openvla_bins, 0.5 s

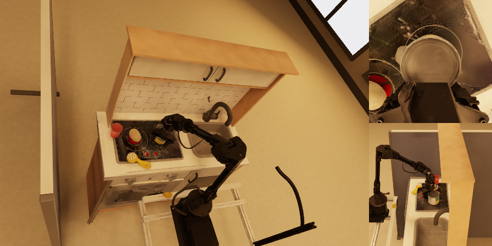R -99 72 1077, -39 54 75, 89 44 16, 44. Camera 912, 40 -54 -75

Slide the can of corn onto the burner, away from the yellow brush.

128 127 128 128 128 128 204
